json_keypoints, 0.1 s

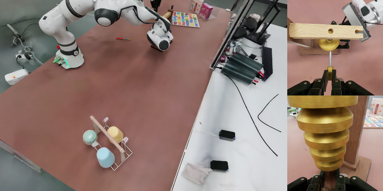R 482 41 67, -35 84 -43, 92 39 2, 23. L 399 53 279, 17 -19 -97, -13 -98 16, 13. Camera 848 -1136 859, -22 56 -80, 89 45 7
{"right": {"points": [524.1, -59.7, 118.1, 462.5, 32.1, 66.6, 502.1, 49.0, 67.4]}, "left": {"points": [377.9, 75.0, 395.4, 396.7, 36.6, 282.0, 401.0, 68.7, 276.7]}}

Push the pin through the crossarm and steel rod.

{"right": {"points": [527.5, -57.6, 116.1, 475.5, 38.8, 66.2, 494.2, 46.9, 66.5]}, "left": {"points": [378.2, 75.0, 395.4, 397.7, 42.6, 281.1, 400.4, 62.6, 277.7]}}
